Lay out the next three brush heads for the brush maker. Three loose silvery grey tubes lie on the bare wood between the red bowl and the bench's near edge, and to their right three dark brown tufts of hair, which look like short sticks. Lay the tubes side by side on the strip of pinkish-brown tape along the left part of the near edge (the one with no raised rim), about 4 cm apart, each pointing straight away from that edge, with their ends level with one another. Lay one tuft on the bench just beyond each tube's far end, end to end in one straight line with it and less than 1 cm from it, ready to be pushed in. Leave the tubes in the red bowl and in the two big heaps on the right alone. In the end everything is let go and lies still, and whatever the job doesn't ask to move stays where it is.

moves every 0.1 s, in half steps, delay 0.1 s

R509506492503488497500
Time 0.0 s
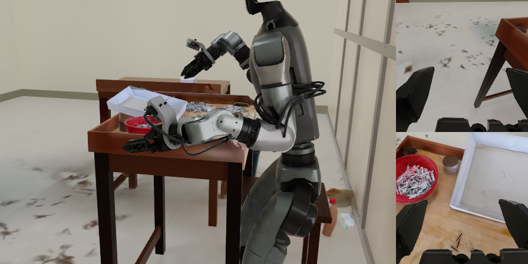C516 R489549597422561486485504599082e553542586 L464571481416530546547496588082e546564471

R515512484506474494500
R526520470512454489500
R533524462517442486500
R538526457517436484500e544468520
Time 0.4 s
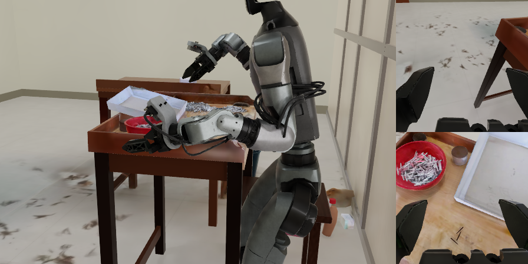C516 R492552595429566476469501595082e556540587 L464571481416530546547496588082e546564471

R538526457517434486500e540462521
R538526453515432486500
R534526452514432488500
R539526456515432486500
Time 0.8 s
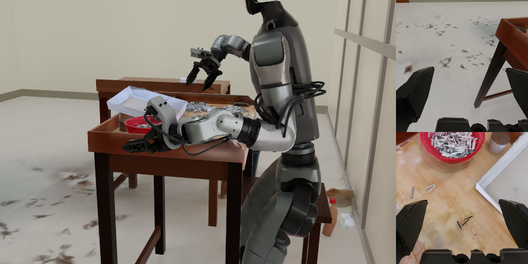C516 R499557587449576459435497576082e562535590 L464571481416530546547496588082e546564471

R542528459517434484500e508464513
R540526464515440486500e504462514
R536524465512446487500
R523518474507460492500
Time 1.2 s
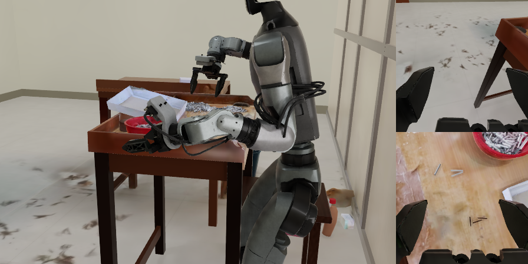C516 R507562580475584453411499546082e563530592 L464571481416530546547496588082e546564471

R516510482506470495500
R509502492503484499500e498478506
R503498497500494500500e501482504
R498496499
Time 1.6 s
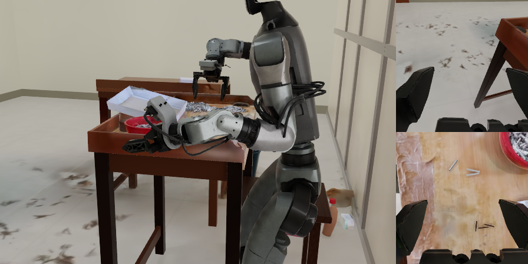C516 R510564577486587452405501530082e563528593 L464571481416530546547496588082e546564471

R496498499
R496496501
R495494503
R495494503
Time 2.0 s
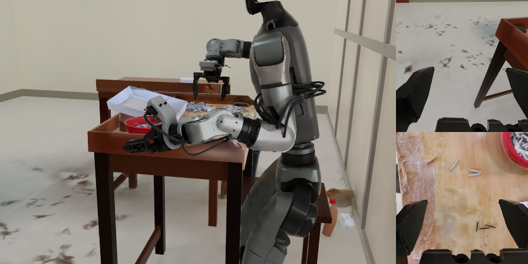C516 R510565577487587452405502530082e563527593 L464571481416530546547496588082e546564471

R495494503
R495494503
R495494503
R497494501
R497496501
hold
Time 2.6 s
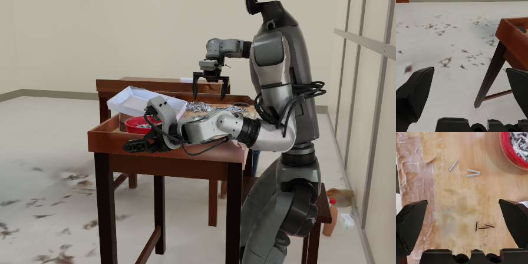C516 R510564577486586451405502530082e562527593 L464571481416530546547496588082e546564471

hold
hold
R499504496504484499500
R500508492506470500500
R504518487513448498494
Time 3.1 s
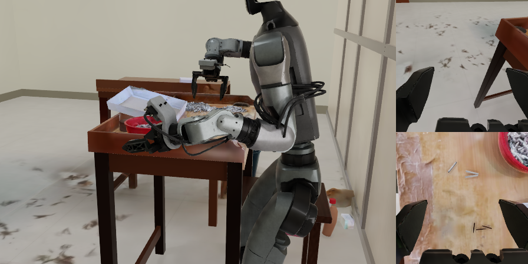C516 R509564576487586451403500526082e561526593 L464571481416530546547496588082e546564471

R509528484516434497494e458476506
R510532482518426497488
R512536481516424495488
R513536479518424497488
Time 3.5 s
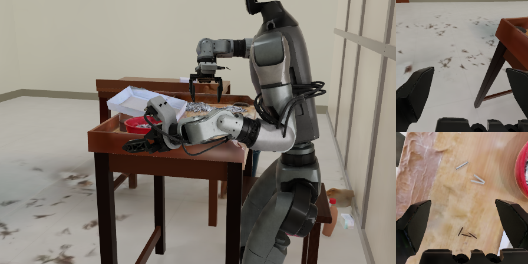C516 R508566573503591458401497487070e554523594 L464571481416530546547496588082e546564471

R514536481519422500488
R516538482516422501488
R512536483515422505488
R509532484515422507488
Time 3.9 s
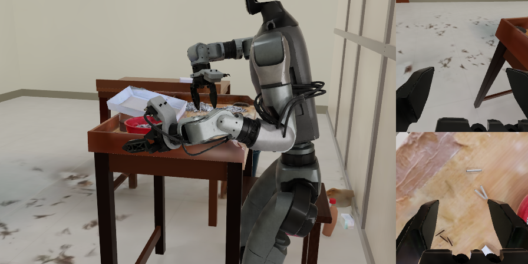C516 R509571569517595472418498443053e545523593 L464571481416530546547496588082e546564471

R505530483514422509488
R503528484513422512488
R503528484510422514488
R501528484508422515488e470498489
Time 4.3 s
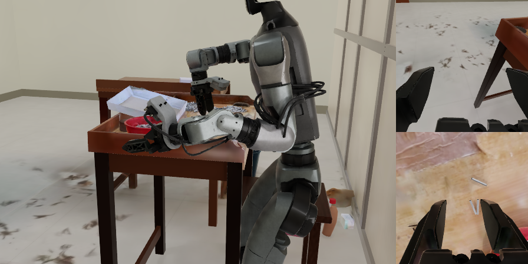C516 R509576566520597488452499412035e539525591 L464571481416530546547496588082e546564471

R500526481507422517488e470494489
R503528482506422514488
R507530479504420514492
R498526479502420515500
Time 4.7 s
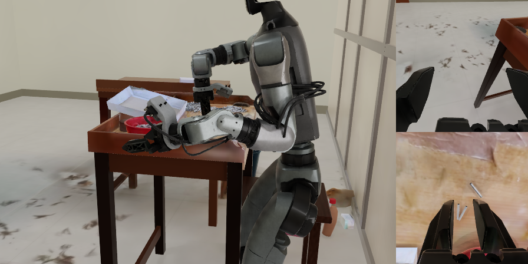C516 R509581562513599498497499400019e535526589 L464571481416530546547496588082e546564471

R496522480499420516500
R495520484497428516500e490518486
R496518486498434514500e493520487
R496514492500450513500
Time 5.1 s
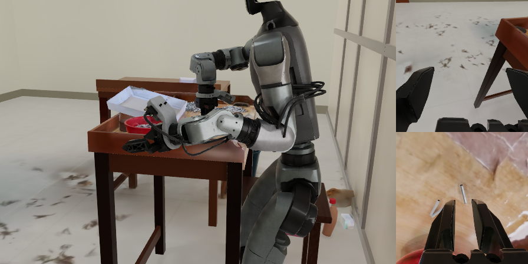C516 R509585558504600499541497409017e533530586 L464571481416530546547496588082e546564471

R496512492500464508500
R496506499501482504500
R496502499501492503500
hold
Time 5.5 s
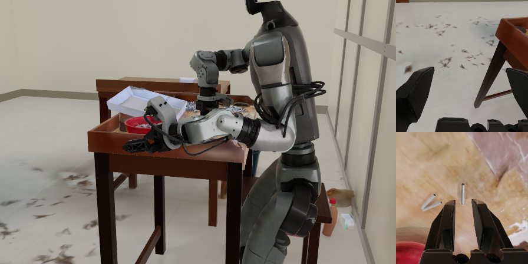C516 R509586557500600498558498418017e533532585 L464571481416530546547496588082e546564471

hold
hold
hold
hold
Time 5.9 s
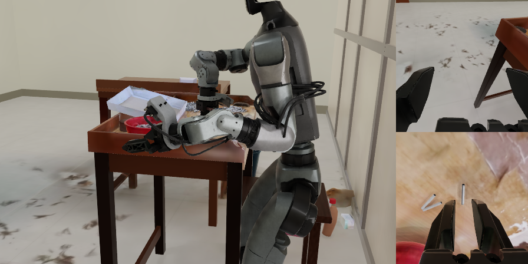C516 R509586557500600499558499419017e532532585 L464571481416530546547496588082e546564471

hold
hold
R498512499502500501500
R498522499506500500500
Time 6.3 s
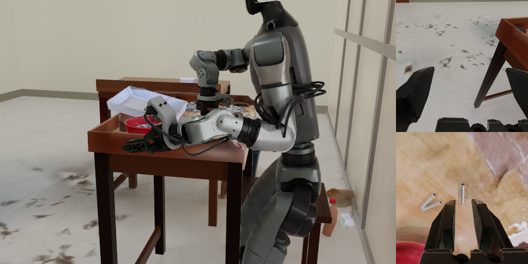C516 R509586557500600499559499419017e532532585 L464571481416530546547496588082e546564471

R499524502507500498500
R501522504e496496499
R503520505e499490504
R505520506
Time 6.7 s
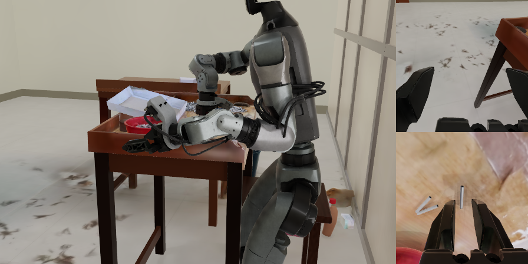C516 R508590557501600501559501419017e531533583 L464571481416530546547496588082e546564471

R508516502501502498494
R507510504501502498494
R510510503501502496492e496484505
R510512501499502496493e494478506
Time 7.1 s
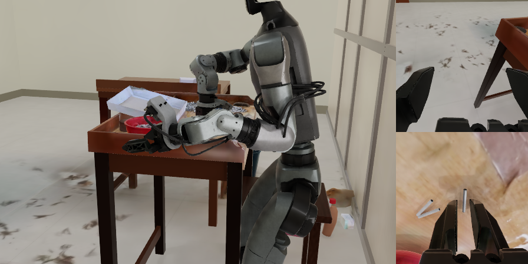C516 R508591557500600502559502419010e531532584 L464571481416530546547496588082e546564471

R509508497499502497495
R509504492
R509492492
R511480493495500494500
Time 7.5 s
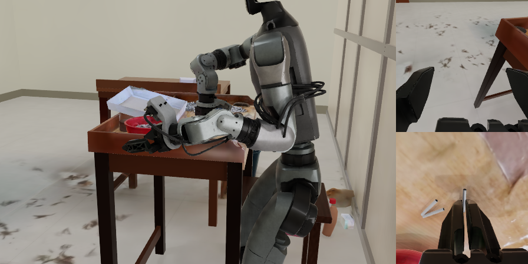C516 R508591558500600503559503419002e530528585 L464571481416530546547496588082e546564471

R521468507497514497500e511460520
R535464517498528499500e528452532
R559472525498552499500
R576484524494564498500
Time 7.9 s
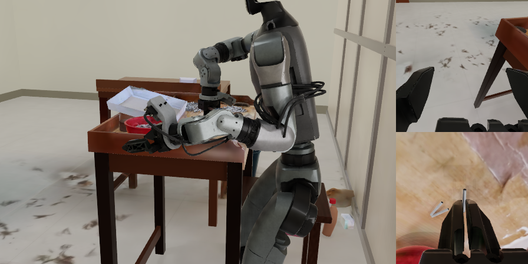C516 R511585561500600503549503413002e534522589 L464571481416530546547496588082e546564471

R583492530496572499500
R575496528496572501500
R561502525497566503500
R554510523497558503500
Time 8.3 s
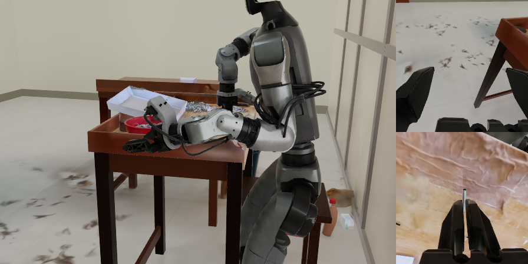C516 R526584568502600503508503400002e549515594 L464571481416530546547496588082e546564471

R537522516497542503500
R525532514499530504500
R514528509499516502500
R510520507502508501500
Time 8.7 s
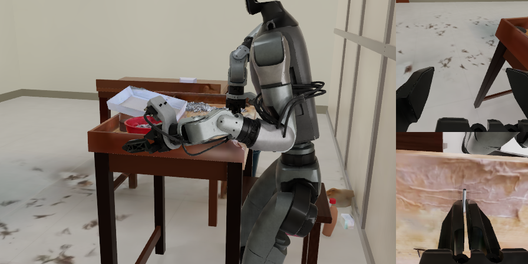C516 R532588570501600501483501401002e556511595 L464571481416530546547496588082e546564471

R507510504
R511508504
R511506504
R511504504
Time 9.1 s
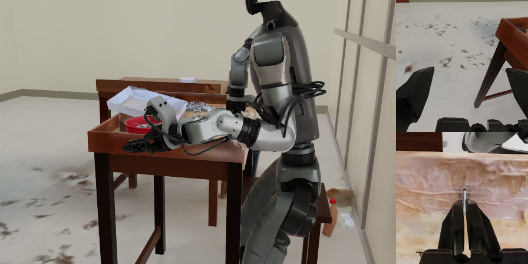C516 R532589571499600501481501402002e557512595 L464571481416530546547496588082e546564471

R511504504
R511504504
R511504504
R511504504
R511504504
R510502503
R505502504
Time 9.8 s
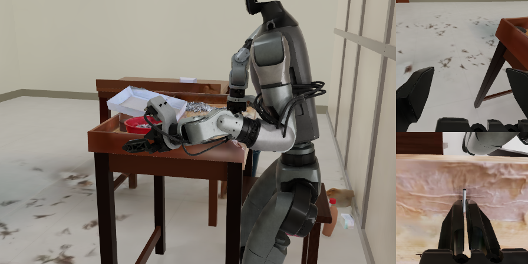C516 R533589571500600501481501402002e557512595 L464571481416530546547496588082e546564471

hold
hold
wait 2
R499504502499502497500
R497508503
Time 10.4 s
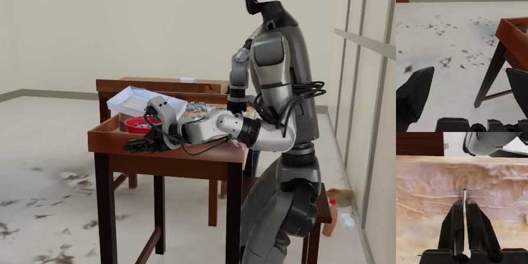C516 R533590571500600501480501402002e557512595 L464571481416530546547496588082e546564471

R499508502
R499506497
R499504497497500501508
R501502498498500499508
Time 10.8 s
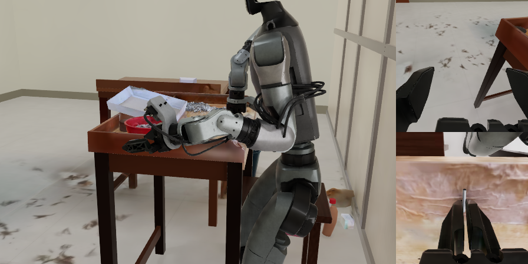C516 R533591572501600501480501402003e556513595 L464571481416530546547496588082e546564471

R500500500500500500513
R501500503502500501510
R501496503502500501506
R499492502
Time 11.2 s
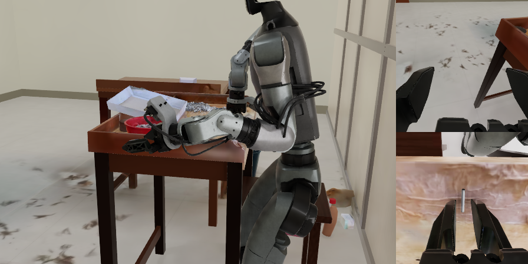C516 R533591571501600500480500402016e556513595 L464571481416530546547496588082e546564471

R500482500
R498476499
R481470488498506499500
R462470480498512499500
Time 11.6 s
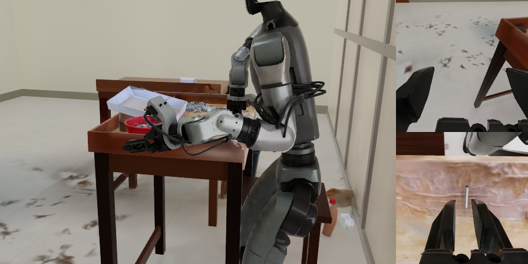C516 R533588572501600501479501402016e556511595 L464571481416530546547496588082e546564471

R437474468498520499494
R423480466500524500494
R413488463500528500492
R411494468502532501494
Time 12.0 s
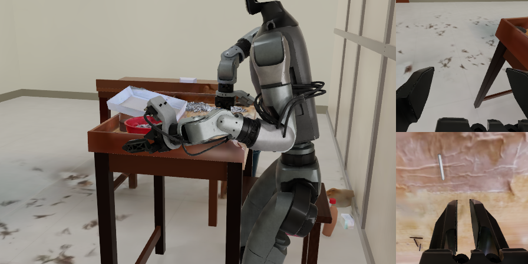C516 R521585566500600500470500405010e550516594 L464571481416530546547496588082e546564471

R418500473502530501495
R425504479502528501500
R443514487502520501500
R457520491502516501500
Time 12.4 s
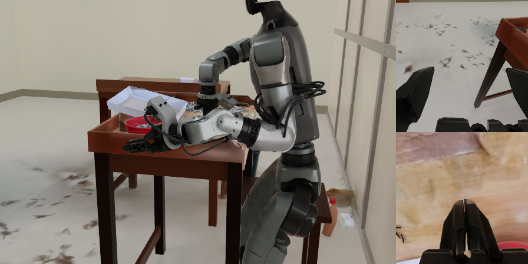C516 R508586561501600501456501410000e540524591 L464571481416530546547496588082e546564471

R474514496501508503500
R481502500
R487494500
R488492498
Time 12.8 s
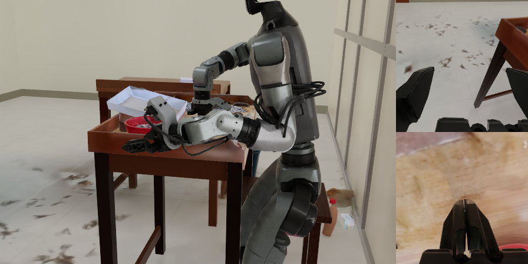C516 R505589560502600501451502413000e537527589 L464571481416530546547496588082e546564471

R488492498
R488492498
R489492496
R489492496
R489492496
R489492496
R489492496
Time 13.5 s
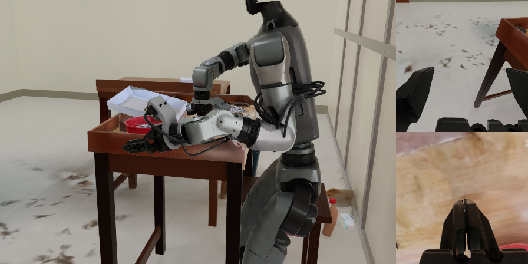C516 R505589560502600502451502413000e537527589 L464571481416530546547496588082e546564471

R490494497
R490494497
R490494497
R490494497
R491494495
R495494496
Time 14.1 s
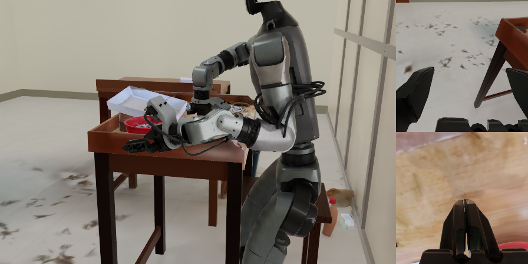C516 R505589560501600502451502413000e537527589 L464571481416530546547496588082e546564471

R496496499
R496496499
R496496499
R496498499
R496498501
R496498499
R498498499
R498496499
R498496499
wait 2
R496506501498500499500
R493514502496502499500
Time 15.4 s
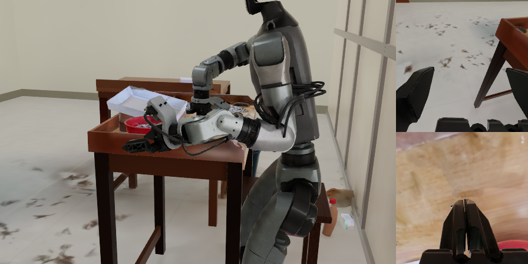C516 R504588560501600501452501413000e537527589 L464571481416530546547496588082e546564471

R494518505
R497518503
R497514503
R497510503
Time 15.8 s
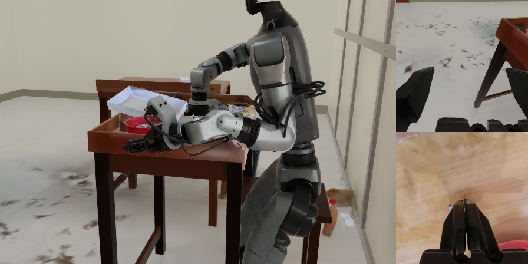C516 R503590560500600500450500413000e536528588 L464571481416530546547496588082e546564471

R494506506
R489504507
R489504507
R491504508
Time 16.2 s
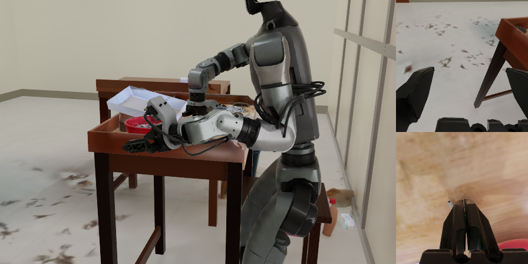C516 R501591561500600500451500413000e535528588 L464571481416530546547496588082e546564471

R491504508
R491504508
R494502505
R502498501
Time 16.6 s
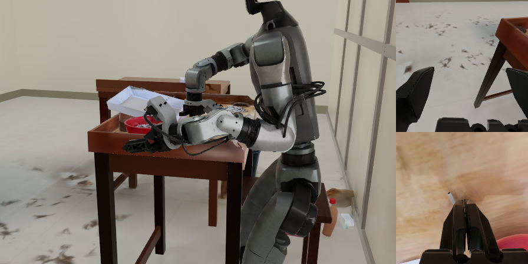C516 R498591563500600500451500413000e534527587 L464571481416530546547496588082e546564471

R505488497
R506478495
R500472500498500499515
R493470502498500499515
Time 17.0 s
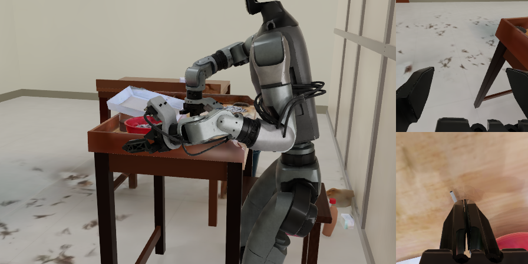C516 R499589563501600500451501413002e534526588 L464571481416530546547496588082e546564471

R489476501498500499525
R489482503498500499517
R492490504500502500509
R497494501
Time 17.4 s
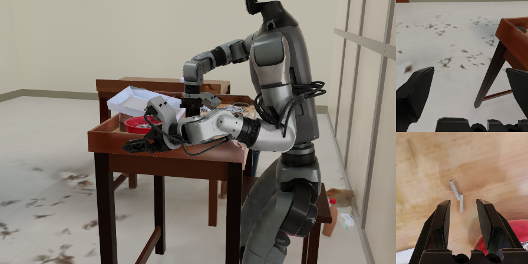C516 R497585564500600500451500413029e533525588 L464571481416530546547496588082e546564471

hold
hold
hold
hold
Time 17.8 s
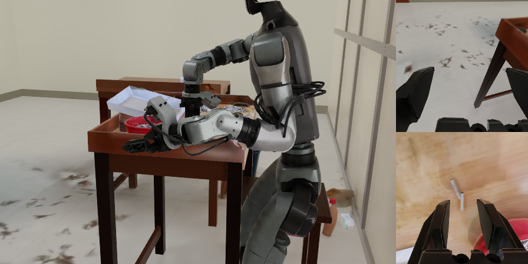C516 R497585564501600500451500413029e533524588 L464571481416530546547496588082e546564471

R490502505498498499494
R482508511498498499494
R478512516501496498489
R481516519503496499491
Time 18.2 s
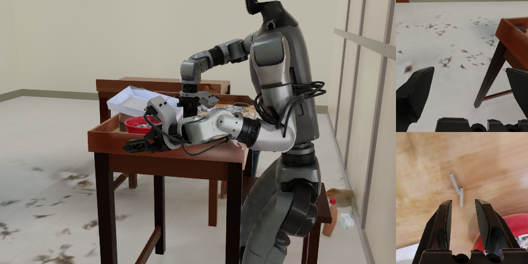C516 R495585565501600499451499413023e532524587 L464571481416530546547496588082e546564471

R489512515503496499495
R497508510
R499504502
hold
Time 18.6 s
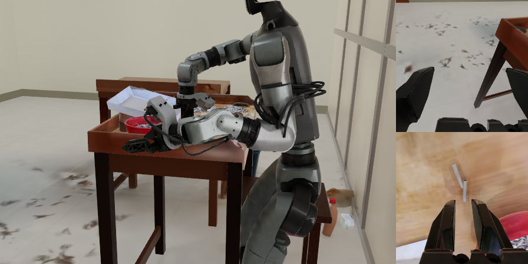C516 R493587567501600500452500412017e530525586 L464571481416530546547496588082e546564471

hold
hold
hold
hold
hold
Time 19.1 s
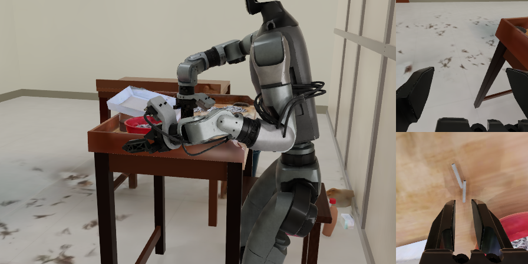C516 R493587567501600500453501412017e530525586 L464571481416530546547496588082e546564471

hold
R500508500
R503516499
R503520499
R504522501
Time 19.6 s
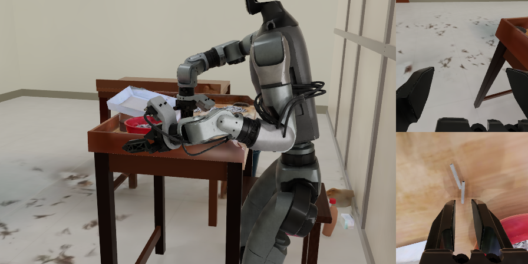C516 R493588566501600500454500411017e530525586 L464571481416530546547496588082e546564471

R505522504
R507520504
R510516503499500497494
R508512502499500496494
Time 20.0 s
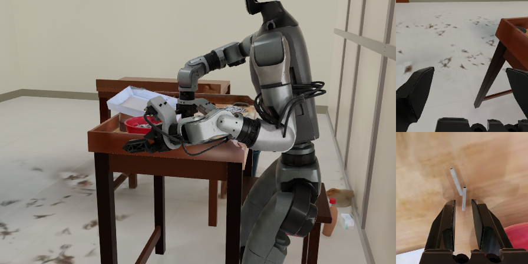C516 R493591566501600500454500411016e530527585 L464571481416530546547496588082e546564471

R510512501499500496492
R511512497499502496493
R508508496499502497495
R504504495
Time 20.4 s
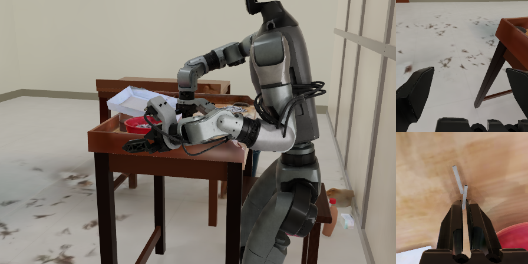C516 R493591567501600501454501411003e529527585 L464571481416530546547496588082e546564471

R504492495
R506480495
R524470503498496499500
R540466512497492501500
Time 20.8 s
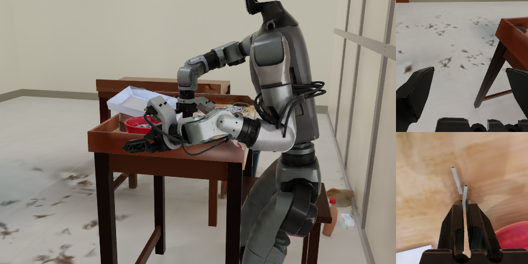C516 R494589567502600500454501411002e531525586 L464571481416530546547496588082e546564471

R567472519497486501500
R586480518496482499500
R596486521496478499500
R595490523497476501500
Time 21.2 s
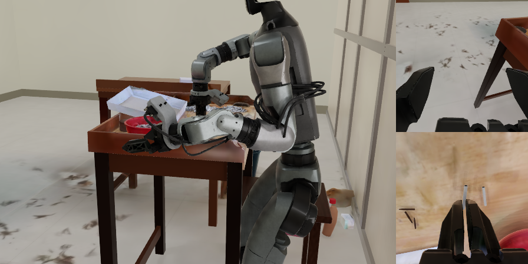C516 R506584573502600501460502409002e541520592 L464571481416530546547496588082e546564471

R597498526497476501500
R595504525497476501500
R587510523498478499500
R579514522500480500500
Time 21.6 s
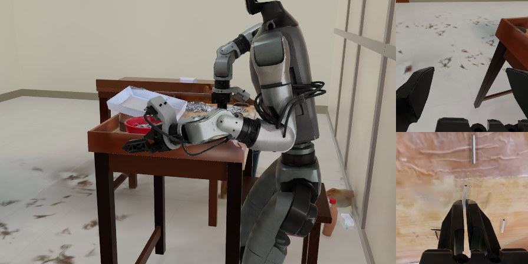C516 R523584579502600500471501404002e553511595 L464571481416530546547496588082e546564471

R556524515499486502500
R545532512500490500500
R525528506
R517520505
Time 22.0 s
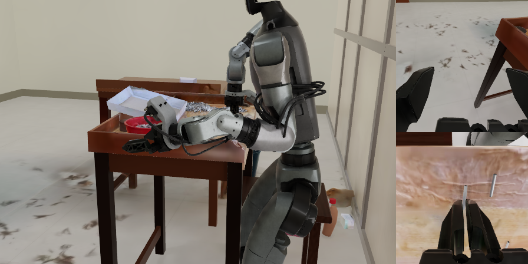C516 R532587581500600500479500402002e558507594 L464571481416530546547496588082e546564471

R514512502
R515510505
R516506503
R514506502
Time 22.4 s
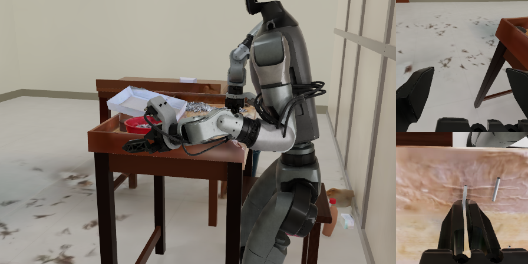C516 R532589581500600500481500402002e558508594 L464571481416530546547496588082e546564471

R514504502
R516504503
R516504503
R513504504
R516504503
R516504503
R514504502
R516504503
R516504503
R518508503501498496500
R520512504501494496500
R518514503501494496500
R516512501
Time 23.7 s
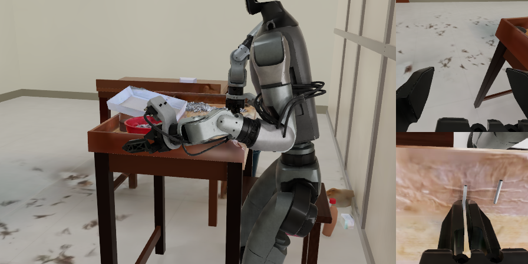C516 R532590582499600500483500401002e558508594 L464571481416530546547496588082e546564471

R516510501
R516506503
R516506503
R516506503
